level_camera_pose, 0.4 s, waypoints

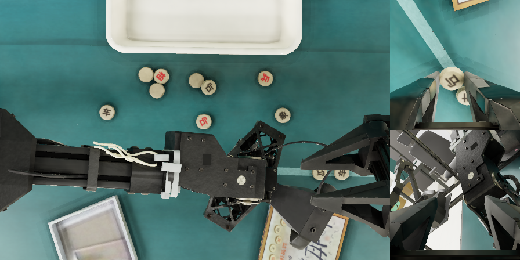R 129 588 -21, -100 0 -6, -4 71 71, 45. L 64 838 -19, 3 100 0, -51 2 -86, 21. Camera 863, -1 100 5, 100 1 0
R532647245400500494496571571045 L516709245503600500449502414021

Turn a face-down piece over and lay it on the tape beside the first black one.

L516712246502600500450501413011
